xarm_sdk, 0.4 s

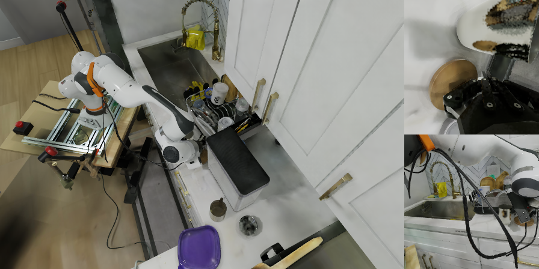R 688 -191 27, 27 63 -73, 26 68 68, 2. Camera 796 -838 1092, -10 55 -83, 98 18 -1
arm.set_servo_cartesian([687.5, -190.5, 27.4, 137.0, 1.3, 158.0])
arm.set_gripper_position(18)

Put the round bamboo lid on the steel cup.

arm.set_servo_cartesian([690.2, -191.3, 14.9, 136.9, 1.9, 158.1])
arm.set_gripper_position(12)
